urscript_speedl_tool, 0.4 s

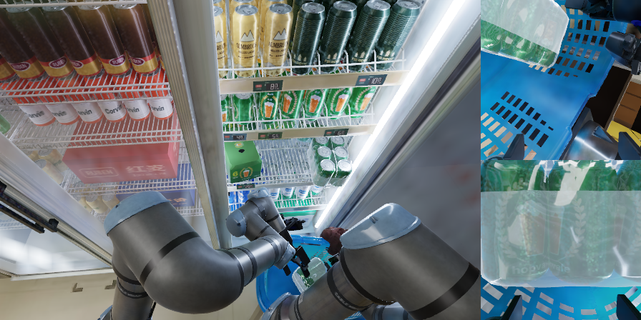R 393 1070 217, -2 100 -1, -48 0 88, 87. L 199 924 198, 44 52 -73, 53 -81 -25, 87. Camera 890, 0 80 60, 100 0 0

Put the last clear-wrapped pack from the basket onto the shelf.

speedl(in_tool([0.007, 0.000, 0.033, 0.00, 0.00, 0.00]), a=5) # right
rq_move(0) # right
speedl(in_tool([-0.001, -0.010, -0.010, 0.06, -0.03, 0.13]), a=5) # left
rq_move(0) # left
